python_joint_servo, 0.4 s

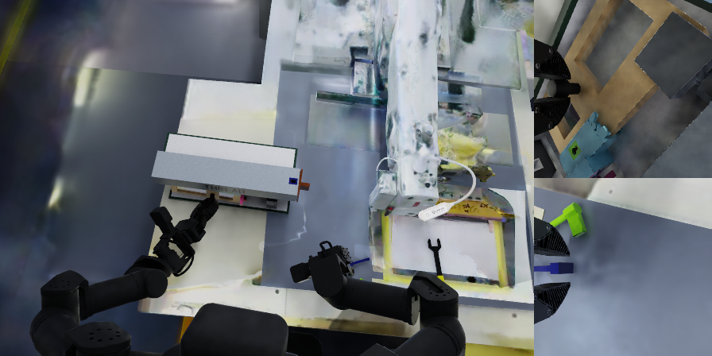R joints -51 -46 103 -108 45 60 72, 354 -282 30, 16 -37 -92, 93 38 1, 30. L joints -30 47 -84 -87 100 -34 6, 500 164 72, 85 -34 -39, -3 -78 63, 20. Camera 62 -41 1441, 37 2 -93, 9 -100 1
right.servo_j([-0.896, -0.796, 1.806, -1.879, 0.791, 1.043, 1.255])
right.gripper.move(0.030)
left.servo_j([-0.525, 0.815, -1.474, -1.513, 1.738, -0.591, 0.108])
left.gripper.move(0.020)

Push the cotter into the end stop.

right.servo_j([-0.877, -0.787, 1.794, -1.841, 0.768, 1.017, 1.217])
left.gripper.move(0.000)
